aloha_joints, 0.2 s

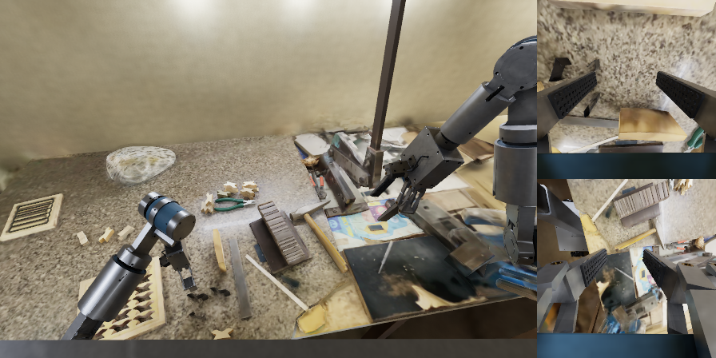R joints 162 -69 -106 -89 58 138 -53, 436 -270 327, 14 19 -97, 99 0 14, 59. L joints -100 -100 125 -102 4 114 -148, 399 238 37, 4 1 -100, 91 40 4, 91. Torso joints 304. Base. Camera 50 -4 806, 71 0 -71, 0 -100 0
[-1.747, -1.741, 2.184, -1.774, 0.072, 1.988, -2.588, 0.98, 2.825, -1.212, -1.854, -1.550, 1.006, 2.414, -0.927, 0.63, 0.304, 0.000, 0.000, 0.000]

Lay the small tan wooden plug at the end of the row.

[-1.646, -1.749, 2.335, -1.911, 0.018, 2.052, -2.606, 1.00, 2.825, -1.212, -1.854, -1.550, 1.006, 2.414, -0.927, 0.64, 0.304, 0.000, 0.000, 0.000]
